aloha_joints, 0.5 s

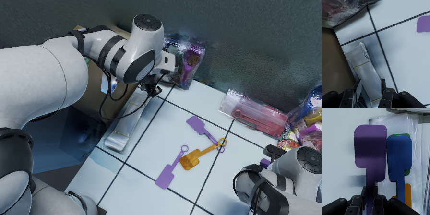R joints 1 -8 -7 -162 -7 154 2, 370 -302 74, 1 -4 -100, -4 -100 4, 15. L joints -1 -6 -6 -135 6 129 13, 486 217 200, 2 8 -100, -40 -91 -8, 38. Camera 84 -38 954, 43 20 -88, 43 -90 0
[-0.014, -0.106, -0.105, -2.363, 0.100, 2.259, 0.227, 0.43, 0.016, -0.139, -0.129, -2.822, -0.127, 2.683, 0.038, 0.16]

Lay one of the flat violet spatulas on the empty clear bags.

[-0.091, -0.030, -0.184, -2.402, 0.059, 2.373, 0.137, 0.42, -0.056, -0.131, -0.232, -2.840, -0.175, 2.732, -0.176, 0.00]
